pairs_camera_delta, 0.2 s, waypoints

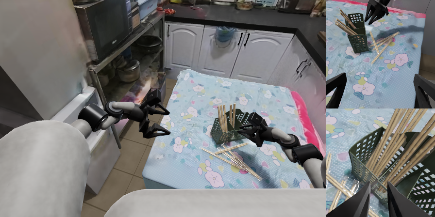R 353 98 728, -57 -3 82, 56 -74 36, 22. L 13 50 578, 89 31 33, 1 72 -70, 89. Base. Camera 730, 0 -70 -71

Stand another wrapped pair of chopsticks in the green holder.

R: position x=-25 y=+16 z=-1 rotation rx=-0.8 ry=+4.4 rz=-15.5 grip=+1 | L: position x=+0 y=+0 z=+0 rotation rx=-0.4 ry=-0.6 rz=-0.5 | base forward=+0 left=+0 turn_left=+0.0
